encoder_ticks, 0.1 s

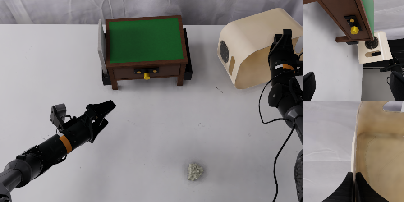R joints -9 113 -72 18 -23 69, 570 -340 215, 96 -15 -23, -24 -8 -97, 3. L joints -6 94 -30 52 -53 -107, 358 137 159, 69 -66 -29, 10 -31 95, 89. Camera -9 8 972, 45 1 -89, 2 -100 0
1945,3335,1229,2251,1790,2834,3,1985,3114,1712,2643,1440,826,89

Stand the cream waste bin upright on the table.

1940,3223,1209,2206,1912,2759,0,1985,3114,1712,2643,1440,826,91
